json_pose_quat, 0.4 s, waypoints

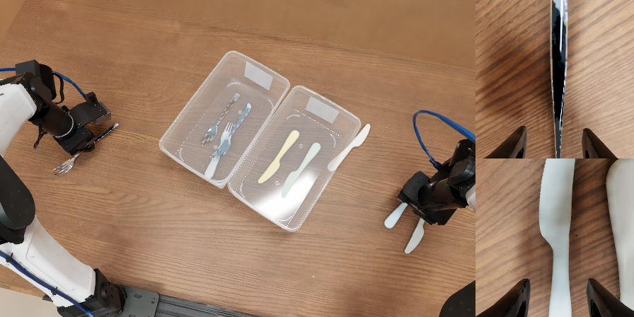R 343 -369 32, 1 1 -100, -53 -85 -1, 41. L 334 434 27, 0 -2 -100, -55 -83 2, 40. Camera 148 2 748, 29 6 -95, 20 -98 0
{"right": {"position": [0.343, -0.369, 0.032], "rotation": [0.005, -0.961, 0.275, -0.006], "gripper": 0.041}, "left": {"position": [0.334, 0.434, 0.027], "rotation": [0.010, 0.957, -0.289, 0.004], "gripper": 0.040}}

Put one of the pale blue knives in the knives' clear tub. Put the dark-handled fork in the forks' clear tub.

{"right": {"position": [0.336, -0.367, 0.004], "rotation": [0.008, -0.960, 0.280, 0.020], "gripper": 0.042}, "left": {"position": [0.330, 0.430, 0.005], "rotation": [0.015, 0.959, -0.285, -0.003], "gripper": 0.042}}
